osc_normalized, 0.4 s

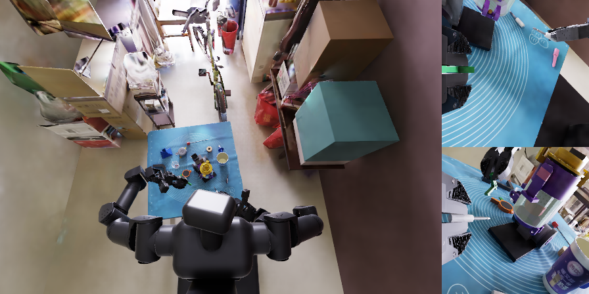R 214 -13 96, 55 72 -42, 28 -63 -72, 10. L 283 213 94, -13 -68 -72, -69 58 -43, 9. Camera 74 -34 1341, 35 0 -94, -2 -100 -1

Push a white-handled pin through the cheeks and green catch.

[0.080, 0.185, 0.043, 0.395, 0.178, 0.033, 1.00, 0.002, -0.041, 0.029, 0.080, -0.296, -0.311, 1.00]
